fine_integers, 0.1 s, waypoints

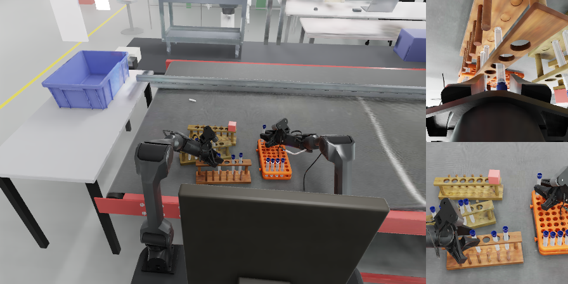R 547 -137 90, 69 66 -30, -70 72 0, 11. L 363 93 112, 30 -70 -65, 91 41 -1, 36. Camera -548 135 927, 78 -2 -63, -2 -100 0
54715,-13698,9036,-7175,17657,5231,1121,36290,9257,11162,12785,19774,-6023,3556

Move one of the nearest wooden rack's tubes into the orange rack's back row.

54526,-13500,7352,-7199,17719,5388,0,36542,8980,11780,12671,19693,-5713,3630
